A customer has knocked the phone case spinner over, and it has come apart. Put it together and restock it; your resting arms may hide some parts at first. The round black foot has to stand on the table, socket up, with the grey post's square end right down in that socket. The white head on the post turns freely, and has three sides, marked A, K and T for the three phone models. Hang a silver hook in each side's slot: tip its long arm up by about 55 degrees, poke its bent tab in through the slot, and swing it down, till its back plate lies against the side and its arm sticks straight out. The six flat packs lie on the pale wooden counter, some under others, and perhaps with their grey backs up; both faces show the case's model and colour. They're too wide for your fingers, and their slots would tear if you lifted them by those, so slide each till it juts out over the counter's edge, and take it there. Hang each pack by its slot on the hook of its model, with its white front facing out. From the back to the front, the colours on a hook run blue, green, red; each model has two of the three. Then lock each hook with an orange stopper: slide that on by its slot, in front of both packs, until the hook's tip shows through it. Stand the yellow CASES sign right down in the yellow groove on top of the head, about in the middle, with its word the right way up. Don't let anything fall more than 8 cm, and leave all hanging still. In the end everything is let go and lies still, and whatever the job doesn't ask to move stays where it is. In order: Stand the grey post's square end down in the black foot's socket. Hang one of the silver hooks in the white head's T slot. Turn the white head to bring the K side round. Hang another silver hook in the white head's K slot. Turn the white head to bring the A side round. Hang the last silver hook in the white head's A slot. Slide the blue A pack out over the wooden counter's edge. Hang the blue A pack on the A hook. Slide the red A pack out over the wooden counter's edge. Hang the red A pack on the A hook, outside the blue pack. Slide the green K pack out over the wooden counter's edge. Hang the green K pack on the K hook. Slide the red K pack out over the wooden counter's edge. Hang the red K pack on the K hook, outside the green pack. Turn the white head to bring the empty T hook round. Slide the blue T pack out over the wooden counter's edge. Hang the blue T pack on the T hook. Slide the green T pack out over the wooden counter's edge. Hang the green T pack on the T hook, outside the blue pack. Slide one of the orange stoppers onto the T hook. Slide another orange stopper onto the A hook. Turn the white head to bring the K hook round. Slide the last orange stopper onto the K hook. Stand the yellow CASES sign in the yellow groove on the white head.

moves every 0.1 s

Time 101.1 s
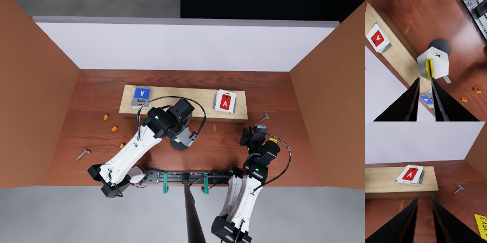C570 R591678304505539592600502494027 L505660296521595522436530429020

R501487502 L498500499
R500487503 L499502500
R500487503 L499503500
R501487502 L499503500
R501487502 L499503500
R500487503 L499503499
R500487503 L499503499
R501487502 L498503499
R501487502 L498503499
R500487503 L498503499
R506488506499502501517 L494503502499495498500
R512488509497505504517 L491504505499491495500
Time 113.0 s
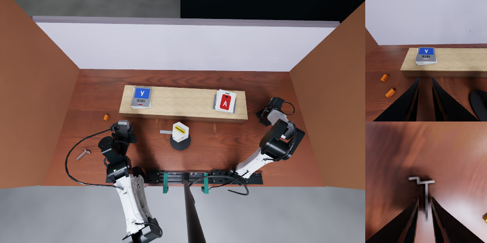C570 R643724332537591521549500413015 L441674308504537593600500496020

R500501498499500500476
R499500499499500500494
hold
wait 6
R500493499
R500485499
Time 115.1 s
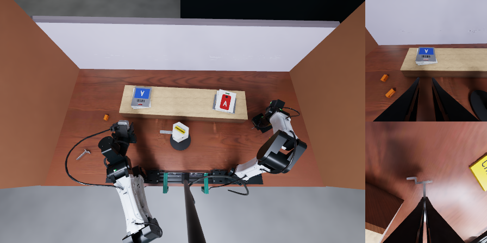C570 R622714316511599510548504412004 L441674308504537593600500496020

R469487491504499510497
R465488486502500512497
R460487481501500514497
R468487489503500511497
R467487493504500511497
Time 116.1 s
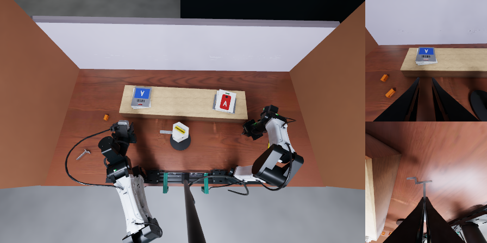C570 R598708304483598506544513411004 L441674308504537593600500496020

R451488506507498513497
R463489505506499511497
R463488505506500512497
R459488504506499513497
R450487504507498515497
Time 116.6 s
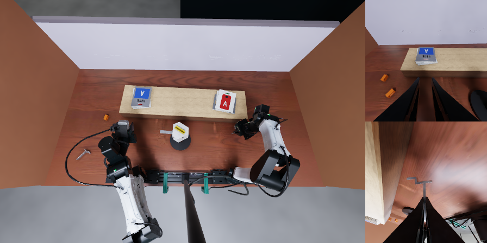C570 R583705305471595510544523413004 L441674308504537593600500496020

R460488504506499512497
R459487501505499513497
R457486500505498514497
R451484499505497516497
R461486501505498514497
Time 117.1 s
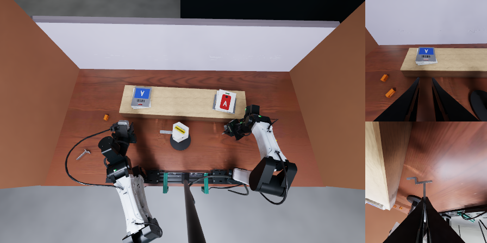C570 R567702304457590511543531415004 L441674308504537593600500496020

R461485497504498515497
R458484493503497515497
R453482490502496517497
R462484494502497515497
R463483490501497515497
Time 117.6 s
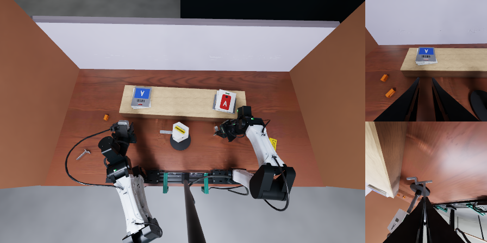C570 R554698301444582508541536416004 L441674308504537593600500496020

R460482486500496516497
R456480482500495518497
R465482487500496515497
R466482483498496516497
R465481479497494516497
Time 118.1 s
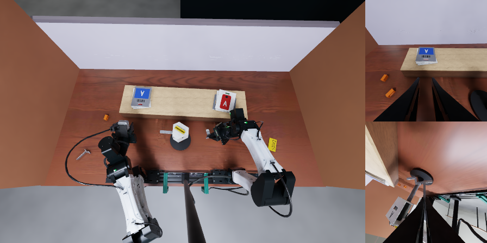C570 R541694295432573502540539417004 L441674308504537593600500496020

R461478474496493518497
R470481482498495515497
R471480479497495515497
R470480474495493516497
R468477468493492517497
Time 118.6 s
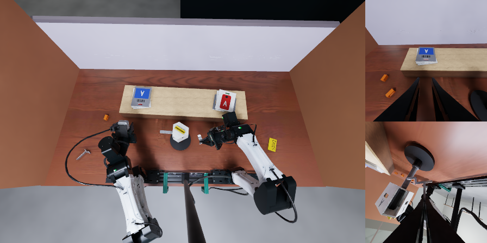C570 R530689285422563492541540418004 L441674308504537593600500496020

R466477469492492518497
R467478472492493517497
R470480474491494516497
R478483479492496513497
R481484483492496511497
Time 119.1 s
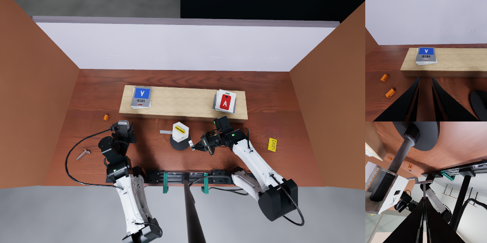C570 R519684277415550482541540418004 L441674308504537593600500496020

R483485487493497509497
R484486489494497509497
R488489490494497507497
R491488494496497506497
R493486499498498506497
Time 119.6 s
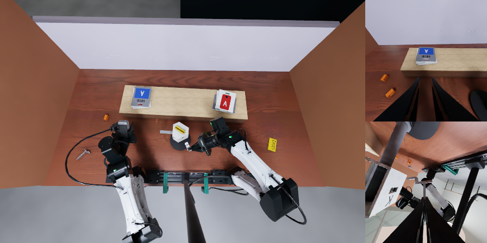C570 R515682276413544478540537416004 L441674308504537593600500496020

R493485503499498506497
R493483506501498507497
R493483506502497507497
R494483504503497507497
R495484503503498506497
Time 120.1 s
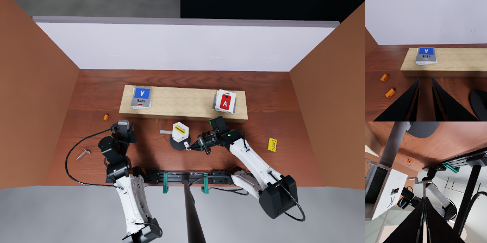C570 R514681276413543477540534415004 L441674308504537593600500496020

R495485502504498506497
R496485502504498506497
R496485502504498506497
R496485502504498506497
R496485502504498506497
R496485502504498506497
R496485502504498506497
R495485502504498506497
R495485502504498506497
R496486502503498505497
R497487502503498504497
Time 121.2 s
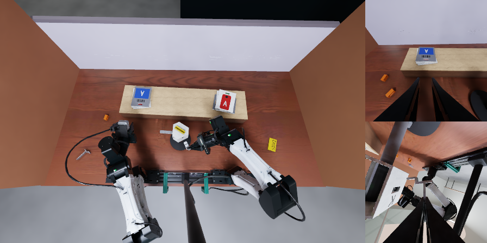C570 R514680277412542477539535415004 L441674308504537593600500496020

R497488502503498504497
R497490501503498504497
R497491501503498504497
R498491501503498504497
R498491501503499504497
R497491501503498504497
R497491500502498504497
R498491501502498504497
R498492501503499503497
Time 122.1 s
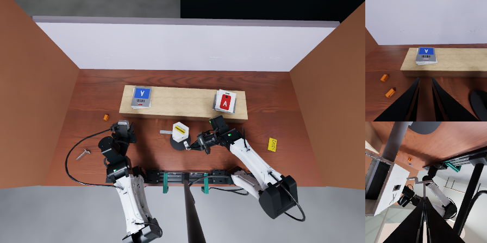C570 R514680277412541476539536415004 L441674308504537593600500496020

R497492501503498503497
R497492501503499503497
R497488502504498505497
R496484504504497506497
R496482505505497506497
R496482505506496506497
R497486503505497505497
R497489502504497504497
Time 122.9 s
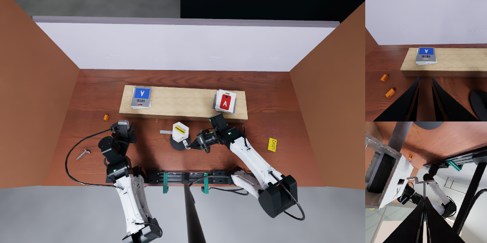C570 R513677277412540475540539417004 L441674308504537593600500496020

R498493502503498503497
R499496502503499502497
R499496502503499502497
R499496502503499502497
R499496502503499502497
R499496502503499502497
R499496502502499502497
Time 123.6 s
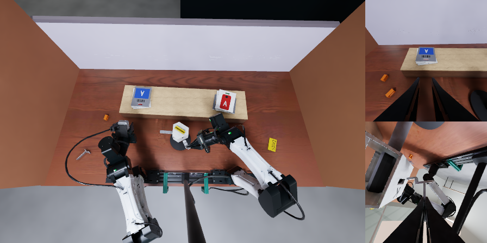C570 R513677277412540475541540418004 L441674308504537593600500496020

R499496502502499502497
R499496502
R499495501
R499495501
R499495501
R499495501
R499495501
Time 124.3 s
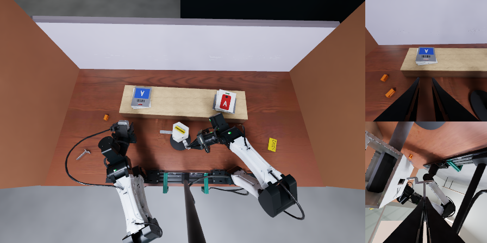C570 R513677277412540475541540418004 L441674308504537593600500496020

R499496501
R500496501
R500498501
R500498501
hold
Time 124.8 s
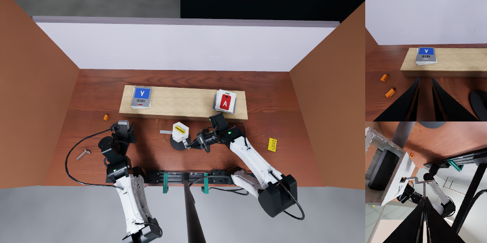C570 R513676278411539475541542419004 L441674308504537593600500496020

hold
R499498501
R499497503
R498497504
R498497504
R498497504499500501497
R498497504
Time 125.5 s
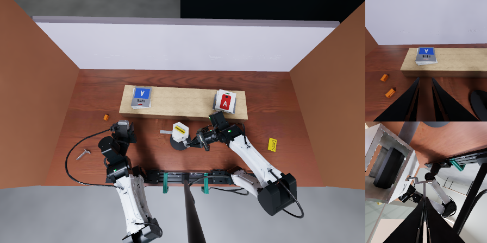C570 R512674279411538475541542419004 L441674308504537593600500496020

R498497504
R497496505
R497496505
R498497505
R498496504
